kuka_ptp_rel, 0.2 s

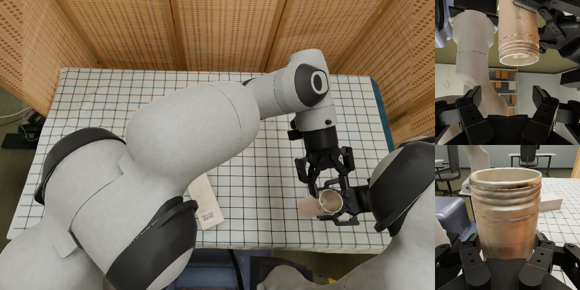R joints 6 22 -52 -141 41 78 138, 251 -316 148, -14 94 -30, 99 15 0, 63. L joints -35 31 -10 -90 -49 84 -97, 271 -291 283, -85 -28 -44, 31 -95 1, 68. Camera 149 -17 863, 36 1 -93, 5 -100 1

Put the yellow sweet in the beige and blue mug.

R: GRIP(22.9)
L: PTP_REL {A1 1.78, A2 -2.66, A3 0.82, A4 -3.64, A5 0.94, A6 -1.15, A7 2.28}
L: GRIP(67.7)
